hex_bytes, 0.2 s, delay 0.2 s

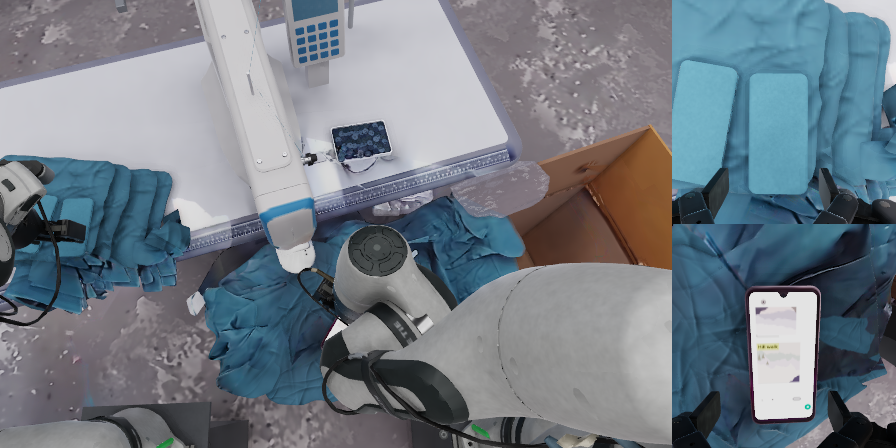R 40 860 141, -4 100 -7, 86 0 -51, 89. L -496 810 281, 0 98 17, 100 0 2, 77. Camera 926, 1 93 36, 100 -1 0

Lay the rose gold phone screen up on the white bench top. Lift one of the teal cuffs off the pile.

82D82594E8778097F3000803807885800800800237
